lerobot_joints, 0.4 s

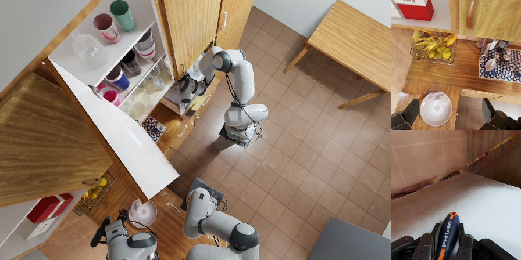R joints -51 59 39 -122 -149 103 151, 607 -532 342, 58 -71 -40, -79 -60 -7, 30. L joints 13 -52 23 -153 5 130 28, 350 519 780, 50 2 -87, 1 -100 -1, 89. Camera 126 84 1785, 9 -16 -98, -88 -48 0
{"right_j1.pos": -51.5, "right_j2.pos": 59.4, "right_j3.pos": 38.9, "right_j4.pos": -122.3, "right_j5.pos": -148.7, "right_j6.pos": 103.3, "right_j7.pos": 150.5, "right_grip.pos": 34, "left_j1.pos": 12.6, "left_j2.pos": -51.9, "left_j3.pos": 22.8, "left_j4.pos": -152.7, "left_j5.pos": 5.0, "left_j6.pos": 129.7, "left_j7.pos": 28.2, "left_grip.pos": 100}

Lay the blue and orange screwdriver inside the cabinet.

{"right_j1.pos": -52.1, "right_j2.pos": 58.5, "right_j3.pos": 39.6, "right_j4.pos": -123.9, "right_j5.pos": -148.4, "right_j6.pos": 103.0, "right_j7.pos": 150.9, "right_grip.pos": 0, "left_j1.pos": 12.6, "left_j2.pos": -51.9, "left_j3.pos": 22.8, "left_j4.pos": -152.7, "left_j5.pos": 5.0, "left_j6.pos": 129.7, "left_j7.pos": 28.2, "left_grip.pos": 100}
